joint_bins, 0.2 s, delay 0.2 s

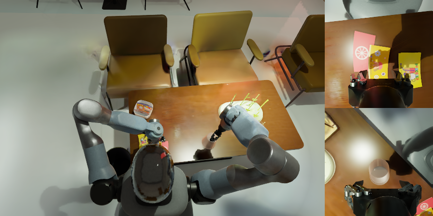R joints -65 -63 11 118 -91 23 44, 330 -363 155, 6 8 -100, -77 64 0, 99. L joints 123 73 -88 -120 -6 8 56, 330 -6 24, 14 -4 -99, -2 100 -4, 69. Camera -95 -15 1231, 50 -2 -87, -1 -100 2

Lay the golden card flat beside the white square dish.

128 128 128 128 128 128 128 246 134 126 125 128 133 129 132 169
